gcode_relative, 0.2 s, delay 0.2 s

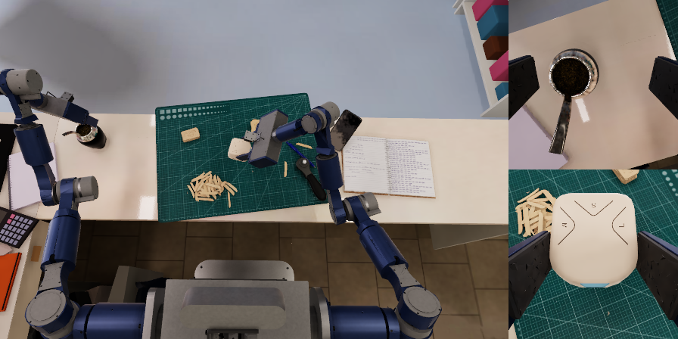R 493 0 161, 13 55 -82, 97 -23 0, 61. L 572 516 194, 24 -10 -97, -31 -95 2, 86. Camera 70 -22 1127, 34 -1 -94, 1 -100 2

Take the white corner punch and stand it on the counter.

T1 G91 G1 X0.0 Y0.0 Z0.0 A0.0 B0.0 C0.0 S44.7
T2 G91 G1 X10.6 Y-84.1 Z-12.6 A-2.0 B-1.0 C-15.8 S85.7
